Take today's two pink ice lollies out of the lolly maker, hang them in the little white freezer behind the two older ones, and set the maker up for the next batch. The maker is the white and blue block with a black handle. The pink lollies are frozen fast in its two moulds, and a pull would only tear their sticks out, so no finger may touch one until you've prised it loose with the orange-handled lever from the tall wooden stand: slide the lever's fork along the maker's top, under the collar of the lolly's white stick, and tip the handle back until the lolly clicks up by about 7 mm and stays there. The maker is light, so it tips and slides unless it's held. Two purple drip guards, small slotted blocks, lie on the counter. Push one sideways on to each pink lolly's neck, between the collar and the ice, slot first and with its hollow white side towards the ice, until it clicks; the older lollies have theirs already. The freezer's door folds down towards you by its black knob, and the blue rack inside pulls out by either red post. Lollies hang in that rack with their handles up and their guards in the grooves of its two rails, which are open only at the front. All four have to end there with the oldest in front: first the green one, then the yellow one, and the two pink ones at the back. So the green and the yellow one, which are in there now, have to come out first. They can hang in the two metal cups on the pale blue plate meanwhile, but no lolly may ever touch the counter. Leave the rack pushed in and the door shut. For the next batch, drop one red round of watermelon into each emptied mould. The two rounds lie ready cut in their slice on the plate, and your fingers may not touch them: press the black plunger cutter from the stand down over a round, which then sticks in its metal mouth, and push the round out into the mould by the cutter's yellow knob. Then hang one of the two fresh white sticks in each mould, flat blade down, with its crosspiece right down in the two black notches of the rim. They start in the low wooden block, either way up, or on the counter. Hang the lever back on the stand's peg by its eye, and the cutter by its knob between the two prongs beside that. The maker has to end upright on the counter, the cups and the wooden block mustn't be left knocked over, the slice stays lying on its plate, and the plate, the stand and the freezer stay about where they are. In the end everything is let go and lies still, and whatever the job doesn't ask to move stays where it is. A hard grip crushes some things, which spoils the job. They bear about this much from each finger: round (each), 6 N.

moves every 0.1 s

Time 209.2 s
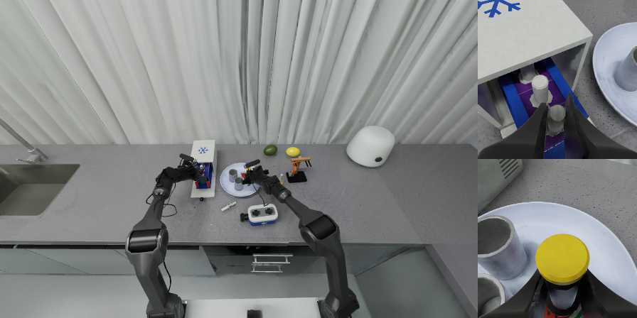C546 R508694405461558572589502546021 L449682400536565567588501452013

hold
hold
R500495500 L501500501
R500488500
R500483500
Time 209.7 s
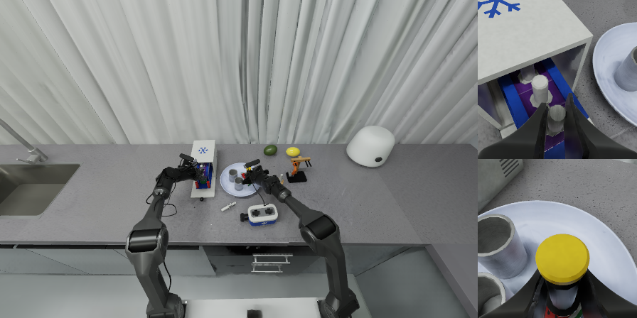C546 R509694405462558571589501546021 L449683400536565567588501452013

R500478500
R500480500
R500483501
R503477495 L499500505
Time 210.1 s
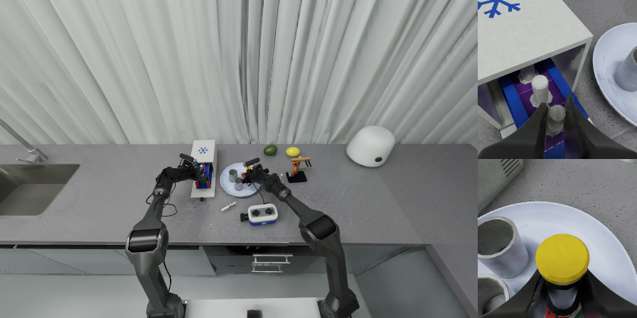C546 R509693405462560570588501547021 L449682400536565567588501452013

R506470490503500501490 L499499509
R510466478501497499490 L499499507
R514467469499494497490 L500499503
R513475471498494496490
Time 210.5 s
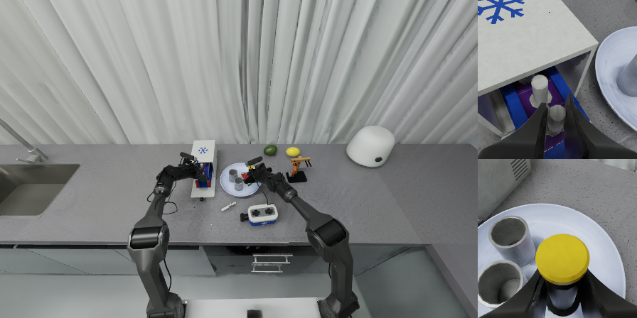C546 R511685399461561569587500549021 L449683402536565567588500452013

R513483468496490495490
R514489464495487494490
R512494467495487495490
R512494465495485496490
